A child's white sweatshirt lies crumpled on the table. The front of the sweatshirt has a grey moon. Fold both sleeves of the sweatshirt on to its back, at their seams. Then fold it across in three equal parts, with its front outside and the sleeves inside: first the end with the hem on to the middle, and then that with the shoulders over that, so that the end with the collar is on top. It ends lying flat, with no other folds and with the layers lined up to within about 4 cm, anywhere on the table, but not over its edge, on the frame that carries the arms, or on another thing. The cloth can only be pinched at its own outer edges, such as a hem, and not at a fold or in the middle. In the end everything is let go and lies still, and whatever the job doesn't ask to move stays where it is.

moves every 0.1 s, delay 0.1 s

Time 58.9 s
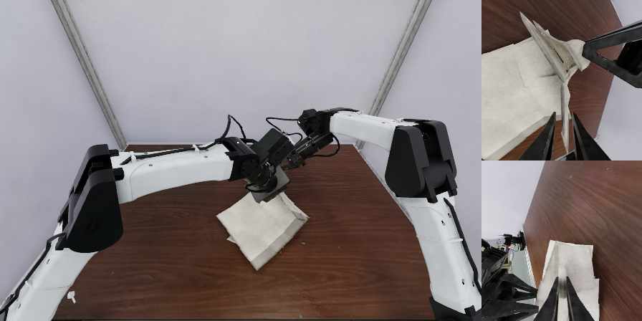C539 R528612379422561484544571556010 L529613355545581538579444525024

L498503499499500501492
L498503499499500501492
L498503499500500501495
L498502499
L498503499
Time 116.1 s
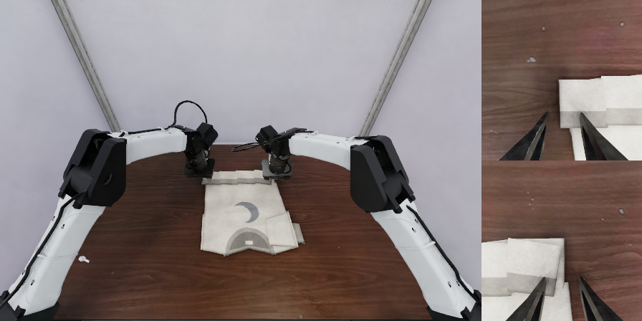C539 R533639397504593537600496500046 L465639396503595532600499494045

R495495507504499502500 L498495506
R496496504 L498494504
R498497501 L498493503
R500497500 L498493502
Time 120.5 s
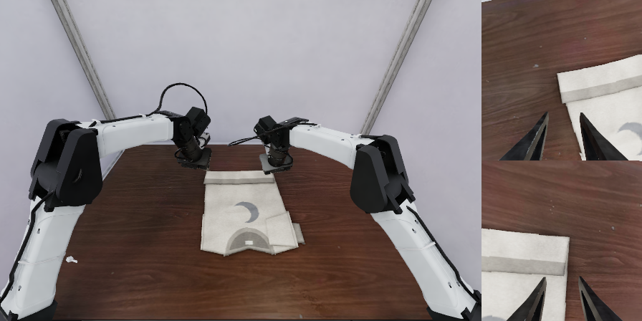C539 R531629396503593537597488522043 L466622391514593535597495475045

R505487462487466479500 L497498453493534497494
R505486462488466480500 L498496452495535495494
R504484464488465481500 L499494452497536493500
R506489462488465481495 L500495450498537491500
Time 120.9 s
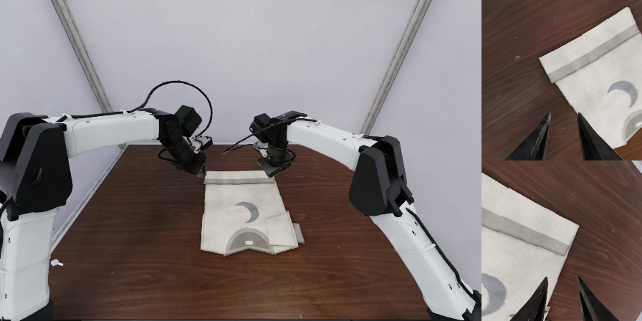C539 R530625387508595531583477551040 L466618378526593525585490448039

R506490462487465481495 L502496451500537490500
R506491462487465482494 L504499451501537488500
R507493461487465482500 L505500451502537487500
R507497461486465483500 L507501451504537485494
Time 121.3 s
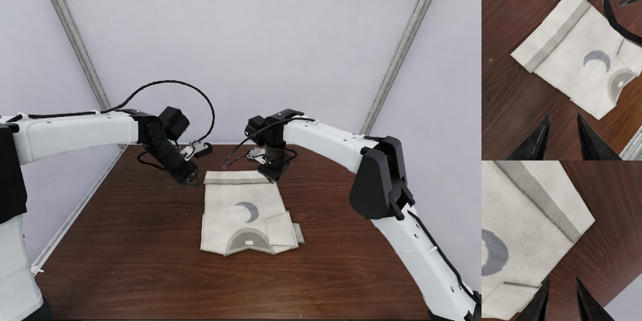C539 R530622378513596525558472576034 L466613363540590514562484423038

R508500460485466483500 L507502451505536484494
R508504459484466482500 L508503450506536483494
R509508459484466482500 L509504451507535482500
R510510459483466482494 L510506452507533482500
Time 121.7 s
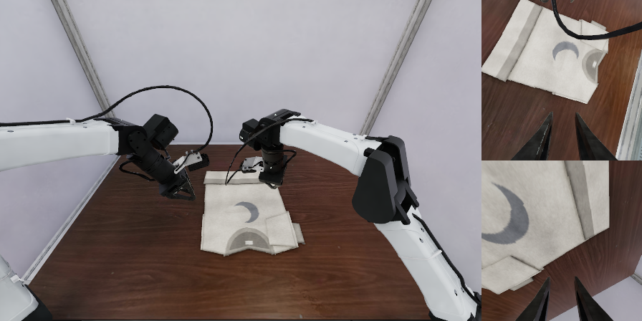C539 R529621370518596522528474592033 L467611349554584503532483407031

R510510461483467483494 L510507452507532482500
R510509465484469485494 L510509454507530482500
R510511466484470485500 L510511456507529481500
R511514466484470485500 L510515457507527481495
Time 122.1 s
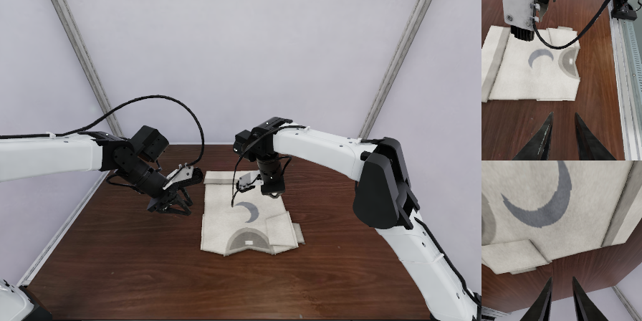C539 R528624362524596518496483598027 L468611336565576494504489401031

R510515467483470485500 L510517459506525482495
R511511474486478488500 L509514470504519486500
R511506482490486491500 L508509481502513489500
R513505486492493493500 L506506490500508492500
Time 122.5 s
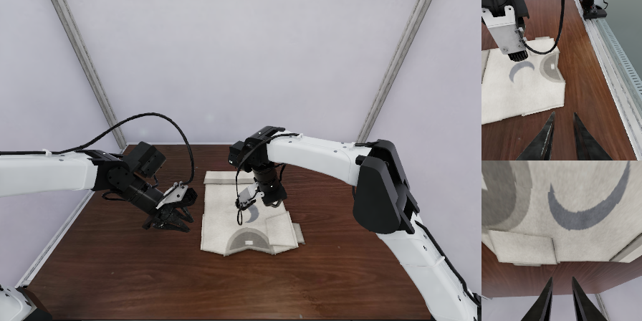C539 R528626356528595515471493595026 L470614327571569486484497401026

R514505487493496493500 L504507491498505495500
R514505487494497493500 L502509490497504497500
R514505487494498493500 L501510490496503498500
R513504489495499494500 L500509491496503498500
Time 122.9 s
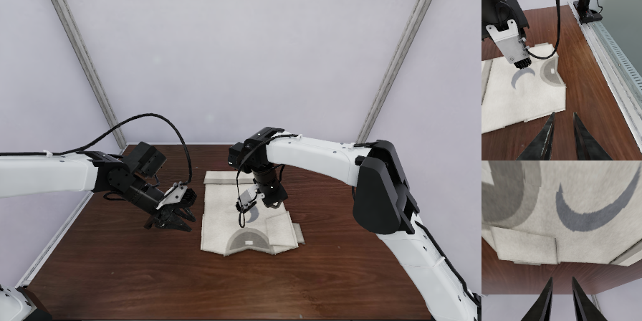C539 R529627355529594514467496594026 L471613327574566485480500402026

R508500493497499497500 L501507494497502499500
R504499496 L501505497
R501498499 L501505499
R500498500 L500505499
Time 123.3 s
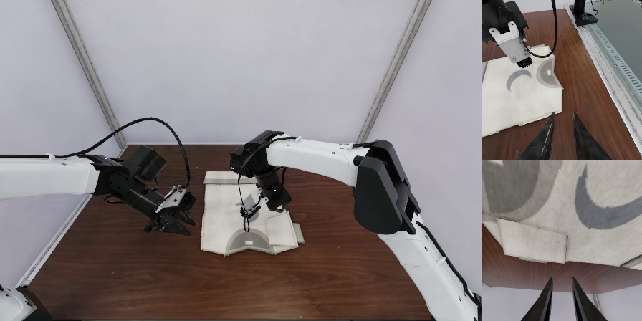C539 R532628352534594511466501594026 L471614325575564483478499402026

R499499501 L499503500
hold
hold
hold
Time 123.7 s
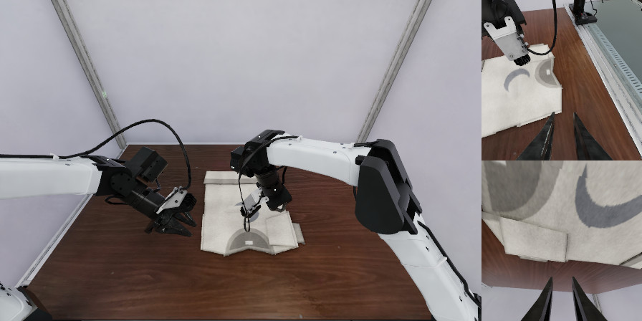C539 R532628352533594511465501594026 L471615325575564482478498403026

R500516503500501500500
R502531504
R501538504
R499538505
R495526508502501502500
R495520508502501502500
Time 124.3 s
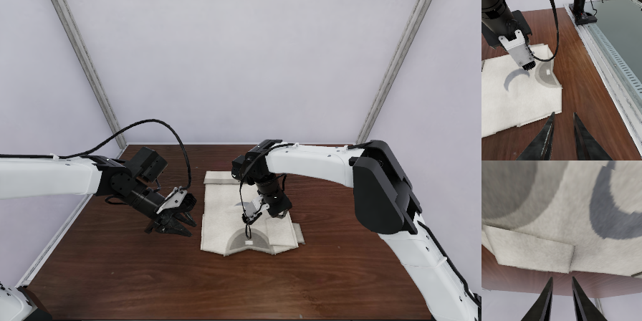C539 R533635352534593510465502594026 L471615325575564482478498403026

R497516506501501501494
R500516504500501500494
R501515503499501499493
R502515502
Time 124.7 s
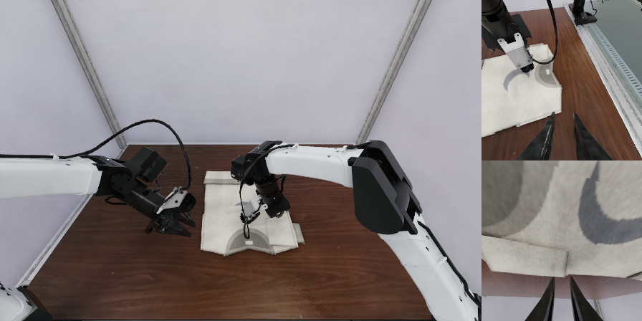C539 R531636353532594512465500594020 L471615324574564481478498403026

R501514502499501499494
R501513501
R502510500499501499494
R501506499
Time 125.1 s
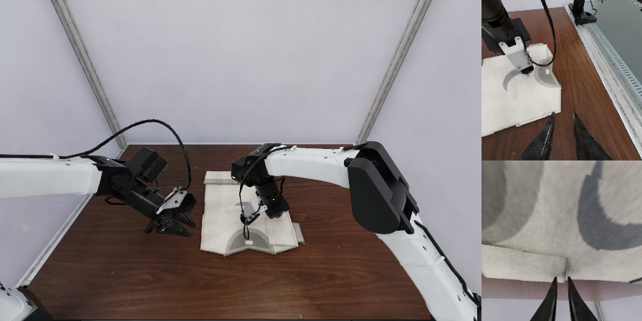C539 R532638353532594512466500594014 L471615324574564481478498403026

R501502499499501500487
R500502499499501500488
R500502499499500500490
R500502498499500500490
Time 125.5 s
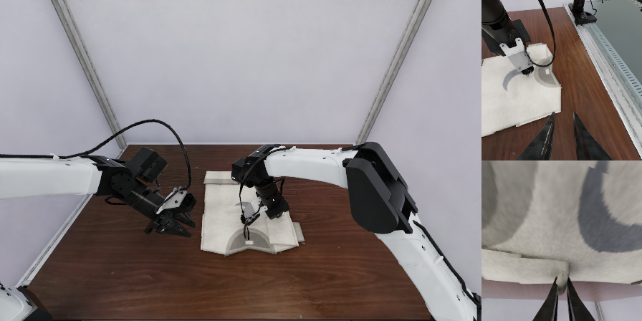C539 R532639354533594512466500594011 L471615324574564481478497403026

R500502498499500500490
R500502498
R500502498
R500502498
R500502499
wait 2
R500493499500500509490
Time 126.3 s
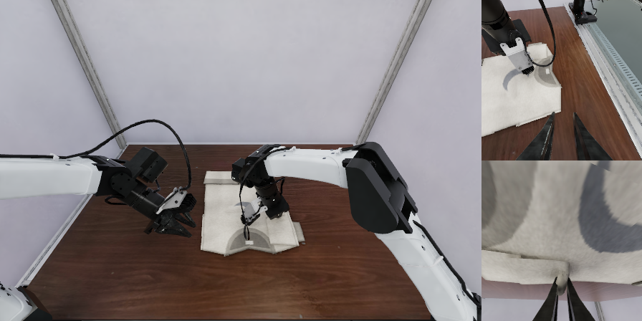C539 R532639354533594512466500594011 L471615324574565481478498403026

R500485500500500517490
R499478500500500526490
R492472505501500533490
R485467509503499538490
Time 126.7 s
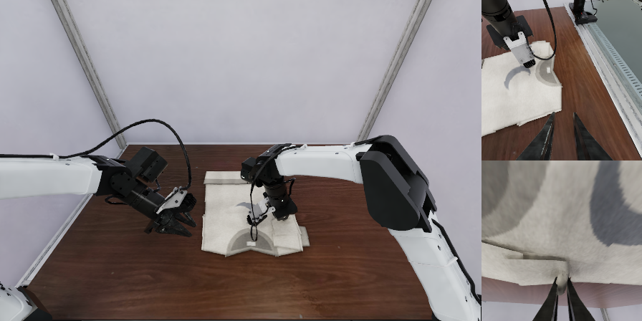C539 R537639351526596507468501595011 L471615325574565482478498403026

R482463510504498540490
R481462510506497540490
R482462510506497539490
R482461511507497539490
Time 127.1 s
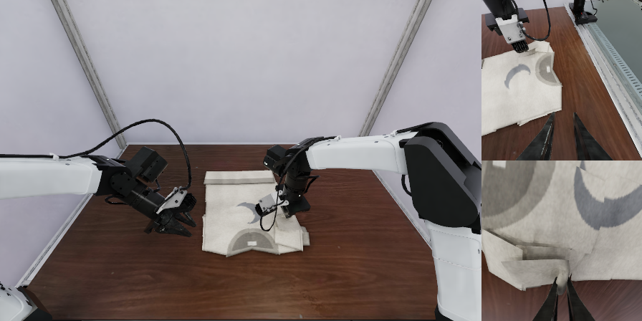C539 R538636351496600503473496596011 L471615325574565482478498403026

R482461511507497539490
R483461511508497540490
R485460510508497540490
R487459510509496540490
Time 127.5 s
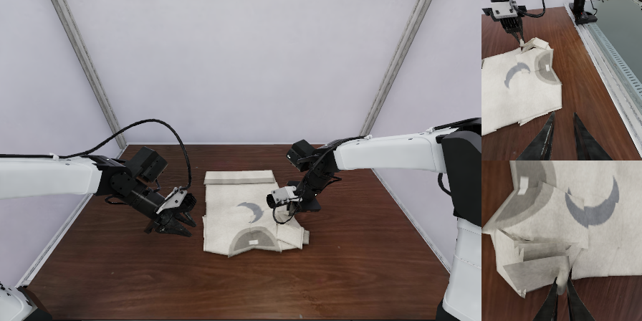C539 R540633351467595502478491597011 L471615325574565482478498403026

R489458511509496540490
R491458510510496541490
R492457510510496541490
R495457509511496541490
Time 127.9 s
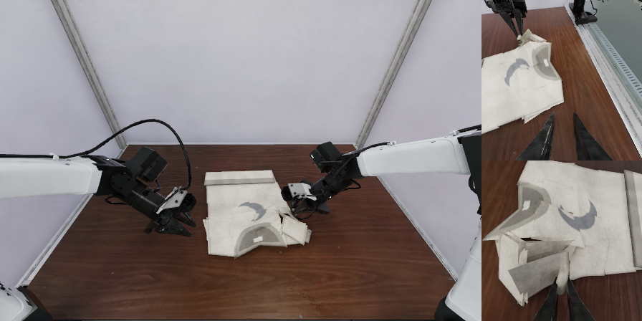C539 R542631351440580502485487598011 L471615325574565482478498403026

R497455509512496540490
R501454509512496540490
R505453508512496540490
R511452508513496540490
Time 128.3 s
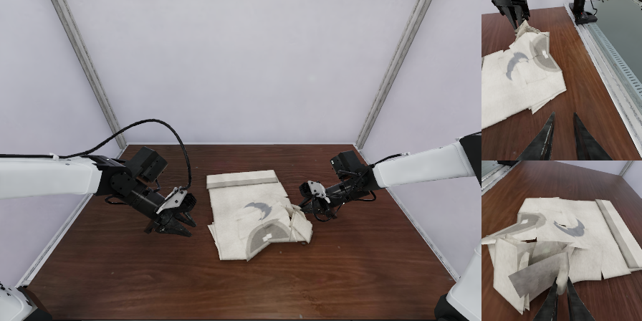C539 R546629352419558504494484599011 L471615325574565482478498403026

R517454507512496540490
R510461505510495530490
R502467504509494521490
R494470502509493513490
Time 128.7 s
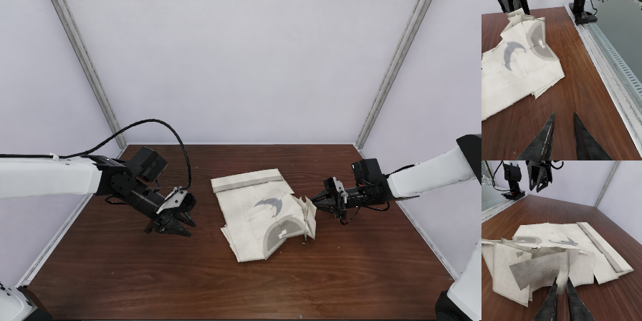C539 R552624354406532509503481598011 L471615325574565482478498403026

R492473500508494509490
R494477500506495507490
R494479500505496506490
R495482500505496505490
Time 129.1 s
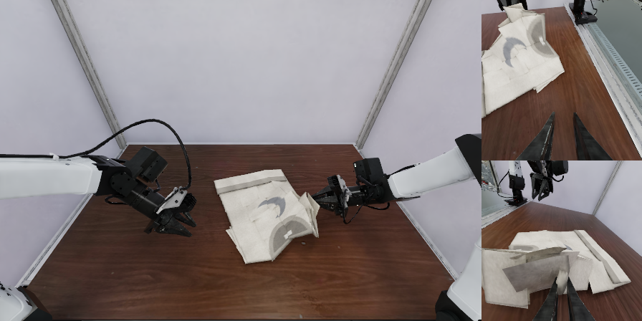C539 R552621354404526508502478597011 L471615325574565482478498403026

R496485501505497503490
R498488502504498502490
R499490503504499501490
R500492504503500500490
